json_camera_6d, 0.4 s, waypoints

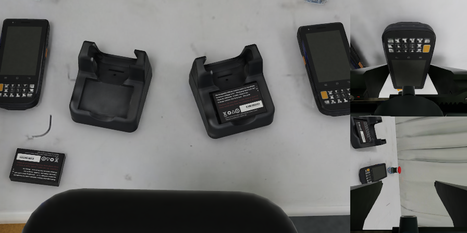R 236 10 722, -31 -68 66, 4 -70 -71, 83. L -349 -103 1016, 0 8 100, -100 -2 0, 69. Camera 849, 0 -50 -87
{"right": {"position": [0.236, 0.010, 0.722], "rotation": [-0.949, 0.195, -0.250, 0.041, -0.705, -0.708], "gripper": 0.083}, "left": {"position": [-0.349, -0.103, 1.016], "rotation": [-0.015, 0.997, -0.077, -1.000, -0.015, -0.002], "gripper": 0.069}}

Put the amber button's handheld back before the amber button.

{"right": {"position": [0.236, 0.010, 0.722], "rotation": [-0.949, 0.195, -0.250, 0.042, -0.705, -0.708], "gripper": 0.083}, "left": {"position": [-0.347, -0.098, 1.017], "rotation": [-0.007, 0.996, -0.094, -1.000, -0.007, 0.011], "gripper": 0.029}}
